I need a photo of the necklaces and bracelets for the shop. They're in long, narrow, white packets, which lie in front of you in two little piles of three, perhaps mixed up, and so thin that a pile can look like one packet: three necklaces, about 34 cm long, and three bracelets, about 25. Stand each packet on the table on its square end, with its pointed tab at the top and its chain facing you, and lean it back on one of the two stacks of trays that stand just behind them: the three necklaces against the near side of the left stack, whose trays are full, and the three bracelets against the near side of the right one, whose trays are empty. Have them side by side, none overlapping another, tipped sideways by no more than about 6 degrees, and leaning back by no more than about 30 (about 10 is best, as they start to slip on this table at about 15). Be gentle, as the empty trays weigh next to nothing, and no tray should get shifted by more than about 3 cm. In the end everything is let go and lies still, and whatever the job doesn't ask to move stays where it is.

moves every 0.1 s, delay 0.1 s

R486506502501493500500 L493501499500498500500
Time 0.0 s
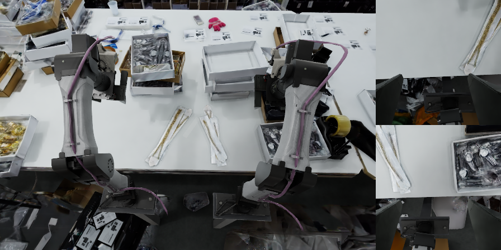C559 R570644356504588548600498494087 L430645364501588547600503493087

R472512504501486500500 L486502498501497500500
R474510502502486500500 L486502498501497500500
R470507500504483500500 L485500497502497500500
R465506500506481500500 L485498497503497499500
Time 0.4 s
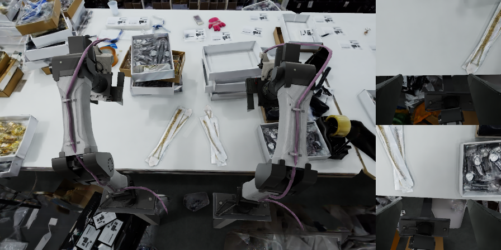C559 R564649358500589546600498504087 L427647363499589545600503496087

R469504499505483501500 L488497497503498499500
R468506500504482501500 L488497497504498499500
R465508502504480501500 L486497497505498499500
R469506500504482501500 L489496497504498499500
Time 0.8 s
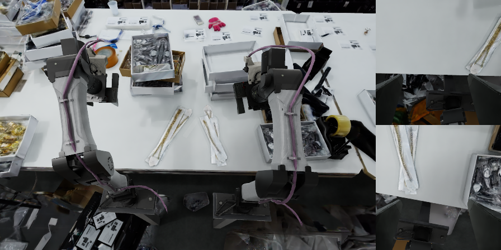C559 R554652359492588547598498520087 L422649363497590544600503501087

R468507499504481502500 L489494496505498500500
R464508501505479502500 L487494496505498500500
R469505499504482502500 L489494496505498500500
R467507499504481502500 L488494496505498499500
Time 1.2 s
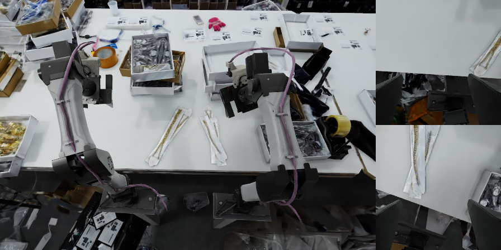C559 R544657360482587546592499538087 L417650362495589545600503505087

R464508501504480502500 L487495496505498499500
R469506499503482502500 L489494497505498500500
R468508499503481503500 L489495497505499500500
R464512502503479503500 L487495496505498500500
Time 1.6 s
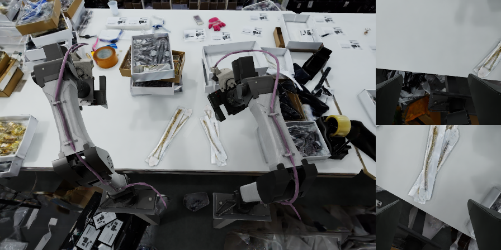C559 R534660361473586544585499553087 L412651361494589545600502509087

R469511500502482502500 L489494496505498500500
R467513501501481502500 L489494497505498500500
R464515502501479502500 L487495497505498500500
R469514501501481502500 L489495497505498500500
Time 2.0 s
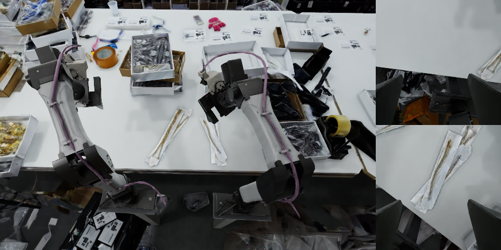C559 R525663363465584541574499567087 L407651360492589545599502513087

R467516500500480502500 L488496497504498500500
R463515502501478503500 L487496497504498500500
R467512501501481503500 L489496498504499500500
R466514500500480503500 L488497499504499500500
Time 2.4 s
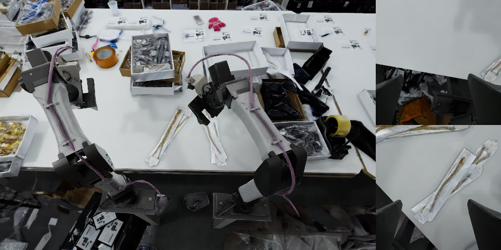C559 R515668364457583534561500579087 L402652358490588546598502518087

R463514500501478503500 L485499499504498499500
R468512500501481503500 L488499499504498499500
R465511501502480504500 L487500500503498499500
R461509503503478505500 L485501500503498499500
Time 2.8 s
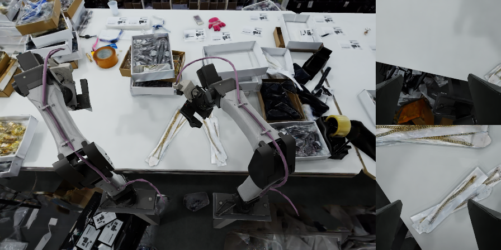C559 R506674365451583525546501589087 L398652357488587547598502521087

R466507502502481504500 L487501501503498499500
R466505503502481504500 L487501501503498499500
R466500506504482505500 L488501501
R464499506504481506500 L487501501502498499500
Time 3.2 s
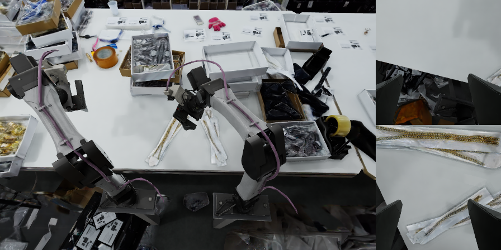C559 R497680365447584515531503595087 L393652356486587547597502525087

R473498504504485506500 L491501502
R476497503504487505500 L492499503
R477495503504488505500 L492498502503500500500
R476496503503488505500 L492498502503499500500
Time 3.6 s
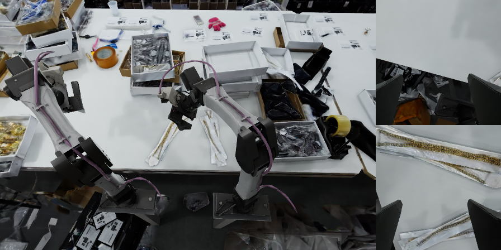C559 R491682366444583508519503598087 L391654355486587546596501527087

R479497503502489505500 L493497503504499500500
R481496503502491505500 L494498503503500500500
R482495502502491505500 L494498502
R482495501502491504500 L494499502503500499500
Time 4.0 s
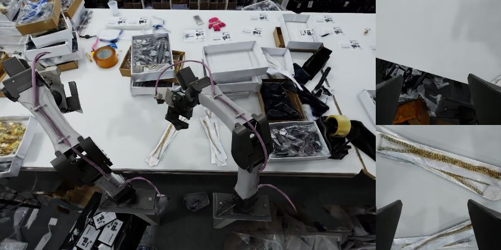C559 R487684367443582505512503599087 L389654355484587547596502529087

R482496500502491504500 L494499502
R484496499502492504500 L496498503
R487495499501494504500 L497498503
R489493500501495504500 L498498503
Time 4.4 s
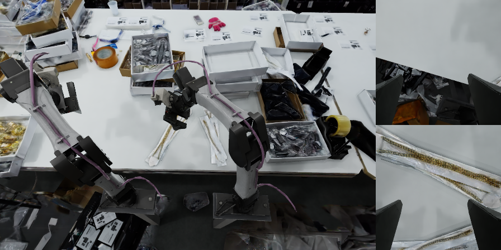C559 R484685367442581502508503600087 L387654355484587547596501529087

R490493500501496504500 L498498503
R491493500501496503500 L498498503
R491493500501496503500 L498498503
R493495499501497502500 L499498503
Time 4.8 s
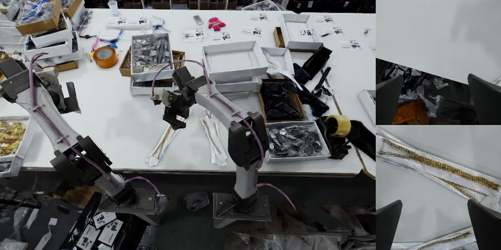C559 R483684367441580502506502600087 L387654355485586548596501529087

R496497498 L499498502
R498499499 L500498502
L499498501
hold
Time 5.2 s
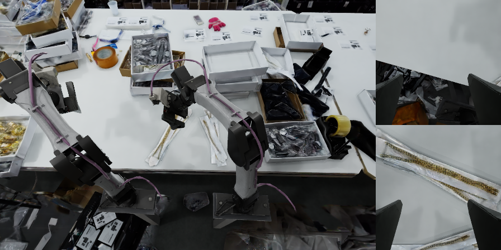C559 R482683367439579501504502600087 L387654355486586549596500529087

hold
hold
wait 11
R498506499500493496500
R496512498501486492500
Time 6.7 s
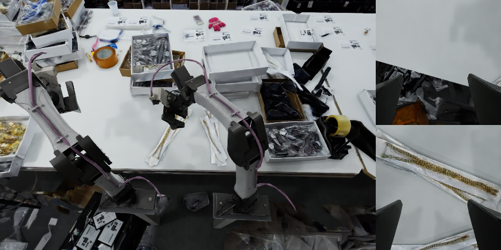C559 R482683367440580500503502600087 L387653356485586549596500529087

R493517500503480490500
R494518502505477489500
R495516504507476489500
R496515505509476490500
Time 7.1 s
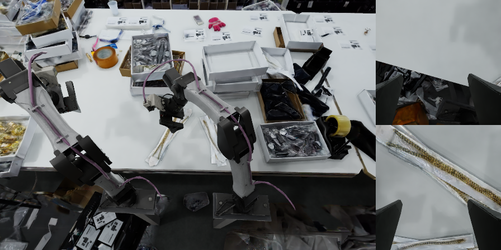C559 R479688364451586487485506599087 L387653356485586549596500529087

R496515505510476490500
R498515505510476490500
R499515505510475489500
R499515505510475489500
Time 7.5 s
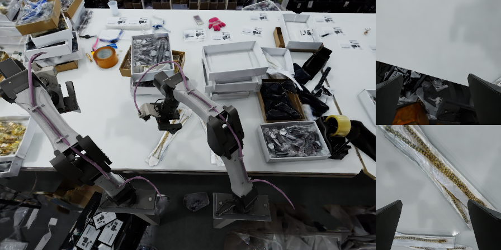C559 R477692364464591482462503592087 L387653356485586549596500529087

R500515506511475489500
R500515506511475490500
R502514506511476490500
R502513506512476490500
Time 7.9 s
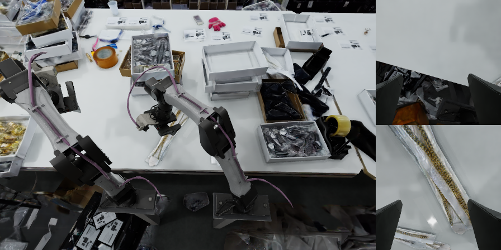C559 R475697364478596482440501580087 L387653356485586549596500529087

R503513505512476490500
R504514504512475489500
R505517503512475489500
R506518503512475489500
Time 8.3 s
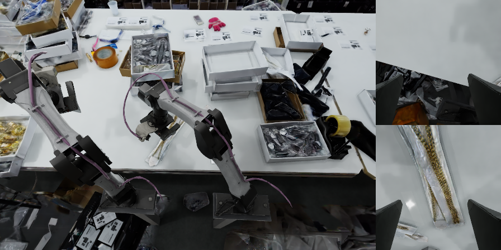C559 R473700364489599489422498563087 L387653356485586549596500529087

R507521503512478490500
R506522503511480492500
R507521502508486494500
R508517502506491496500
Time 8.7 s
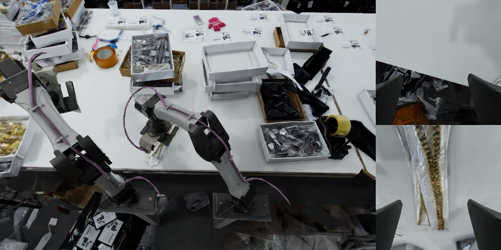C559 R472709363498600497411500545087 L387653356485586549596500529087

R508514502504496498500
R508512501503498498500
R507509500502498498500
R506508500
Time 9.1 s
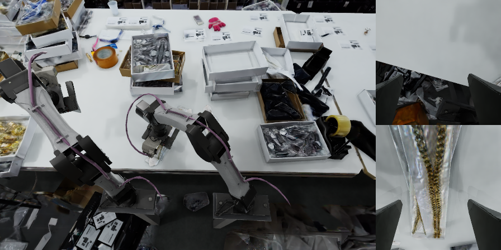C559 R472715364498600499409499541087 L387653356485586549596500529087

R506509500
R507511499
R508514498
R508515498501499497500
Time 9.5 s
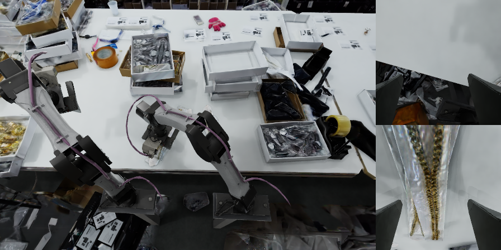C559 R472716364497600500408498540087 L387653356485586549596500529087

R508513498501499497500
R509510497500499496500
R509508497500500496500
R508508498500500497500
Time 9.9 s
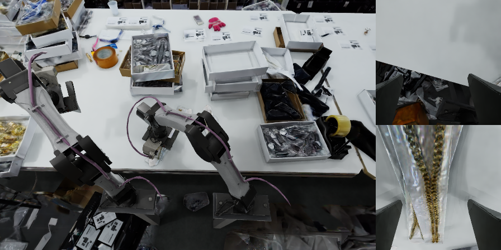C559 R472718364497600501408497540087 L387653356485586549596500529087

R508508498500500497500
R508508498500500497500
R508507498500500497500
R507506498
R507506498
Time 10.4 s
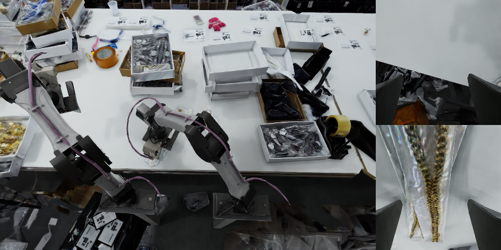C559 R472718364499600502408498539087 L387653356485586549596500529087

R507506499
R507496498
R507486498
R505486499
R501487503
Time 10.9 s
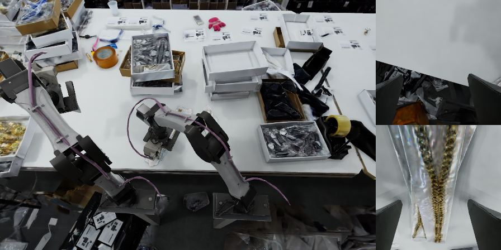C559 R473718363501600501408501539087 L387653356485586549596500529087

R499490504501500502477
R499494505501500502477
R499493504501500502487
R499493504
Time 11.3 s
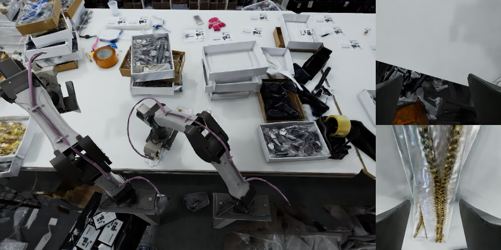C559 R474718363502600500408501539065 L387653356485586549596500529087

R499493503
R499493503
R499493503
R499493503
R498493503
R498494502
R497494502
R498494502
R498494502
R498494502
R498494502
R498494502
R498494502
R498495502
R499497501
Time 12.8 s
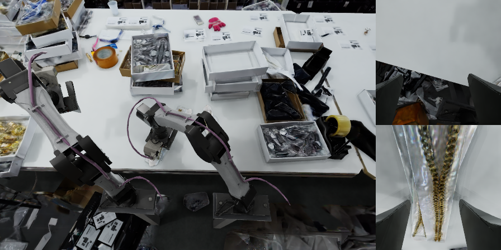C559 R473717363501600501408500538065 L387653356485586549596500529087

hold
hold
hold
R501501500500500500464
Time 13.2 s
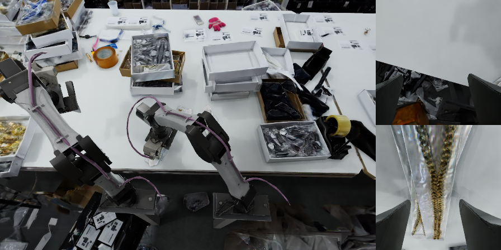C559 R473716363500600501408499538065 L387653356485586549596500529087

R501501500500500500464
R501501500500500499481
R501501499500500499487
R500501500500500500487
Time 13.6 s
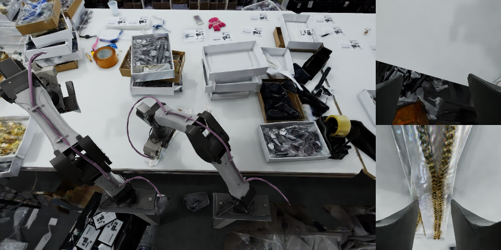C559 R473716363500600501408499539042 L387653356485586549596500529087

R500501500500500500487
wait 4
R501481499
R501461499
R497456502498507503490
R492461506497514507490
R494472504494521508490
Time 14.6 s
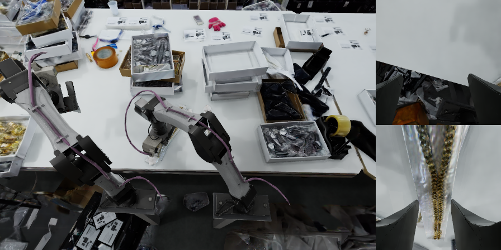C559 R474707363501600498408502540042 L387653356485586549596500529087

R496482501491524507490
R496488499489525507490
R495494499487525507490
R495500498486525507490
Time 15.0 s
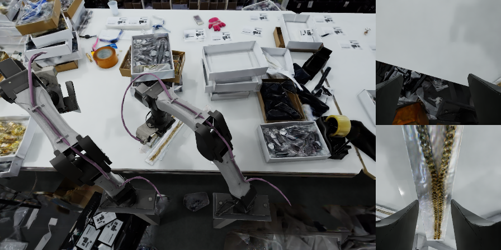C559 R473694364490599494419496559042 L387653356485586549596500529087

R495502498485525507490
R495501498486524508490
R494500498486524508490
R494499498487524509490
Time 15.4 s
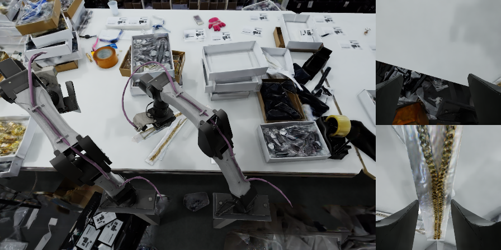C559 R473689366478597489436495577042 L387653356485586549596500529087

R492496499487525510490
R493494499488525510490
R492489501490525512490
R493485500491525513490
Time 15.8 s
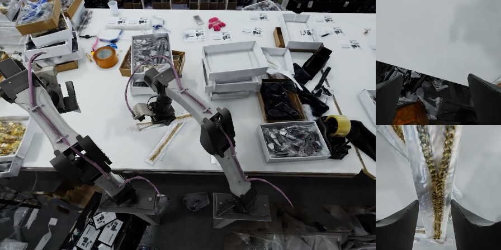C559 R472687367466593487456497590042 L387653356485586549596500529087

R495482497491524513490
R496482497491524513490
R496484498491524513490
R496487498491524512490
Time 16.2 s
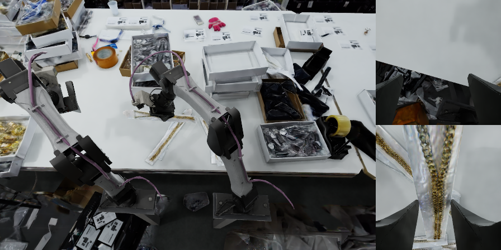C559 R470681370450586495479494598042 L387653356485586549596500529087

R496488498492524512490
R496489498493524512490
R497489499493524512490
R498490500493525512490
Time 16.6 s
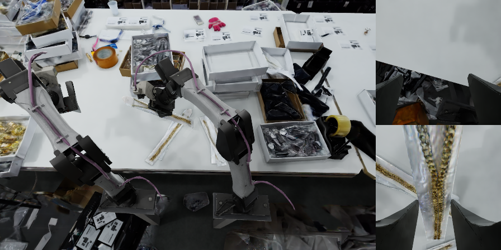C559 R469675373438578508503493600042 L387653356485586549596500529087

R499491502494525512490
R500494504495525511490
R501495506496525510490
R501496507497526510490
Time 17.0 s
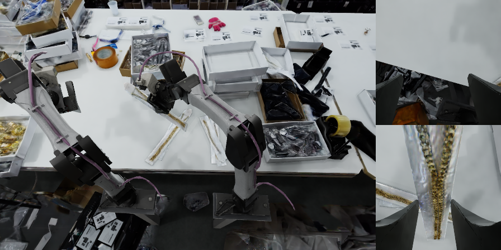C559 R467670375430567524527494596042 L387653356485586549596500529087

R500497508498526510490
R501498509499526509490
R499499509500526509490
R497500509501526509490
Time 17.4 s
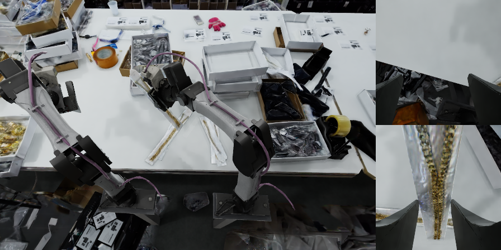C559 R468666380430556544550495586042 L387653356485586549596500529087

R498500511502526509490
R499500513503526508490
R500500515504527507490
R500500515505527507490
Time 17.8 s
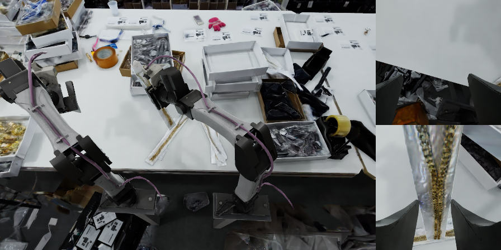C559 R465663383436545562568497573042 L387653356485586549596500529087

R501501517506527507490
R502504519507528506490
R502508520507528505490
R501515522506528503490
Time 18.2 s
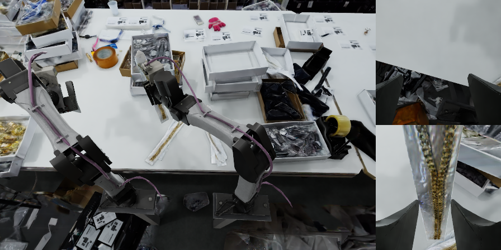C559 R464656388448531580584498555042 L387653356485586549596500529087

R500523525505528501490
R499524529506528501490
R497515532509528502490
R497512530508522502490
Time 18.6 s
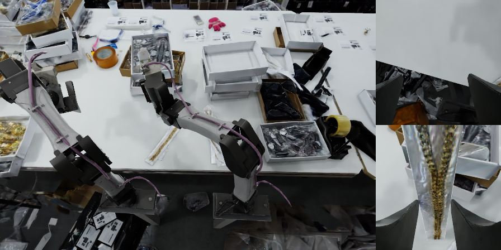C559 R463659395469521592594497533042 L387653356485586549596500529087

R498515525504516501490
R498519520502510500490
R497518517501507500490
R496517515501506500490
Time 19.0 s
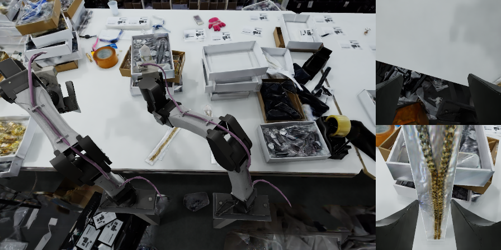C559 R462661401481515597598497520042 L387653356485586549596500529087

R495515513500505499490
R496515513500504499490
R497516513500504499490
R498518514500504499490
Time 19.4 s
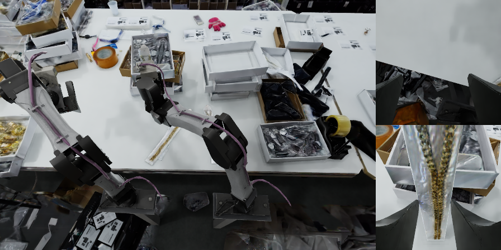C559 R461662403482514597598497518042 L387653356485586549596500529087

R499517514500504499490
R499515511500504499490
R499513509500504499490
R499511507500503499490
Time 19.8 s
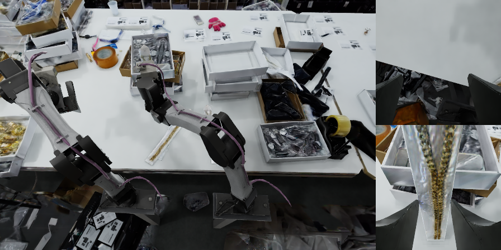C559 R460664405483515597598497517042 L387653356485586549596500529087

R499512507500503499490
R499512507500503499490
R499512507500503499490
R500512505
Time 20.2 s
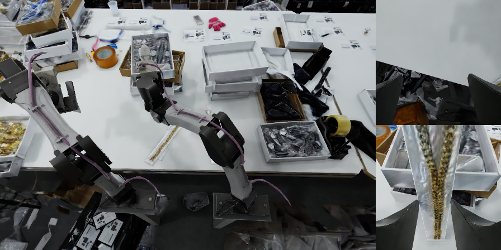C559 R460664406484514598599497517042 L387653356485586549596500529087

R501508503
R501501502
R500498501
hold
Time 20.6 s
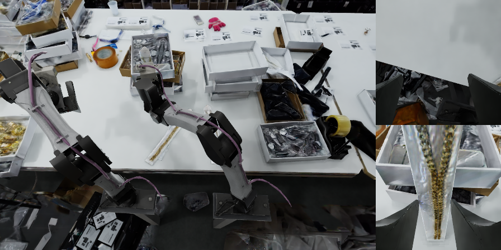C559 R460667407486515598599496515042 L387653356485586549596500529087

hold
hold
hold
R501503508
R501505516
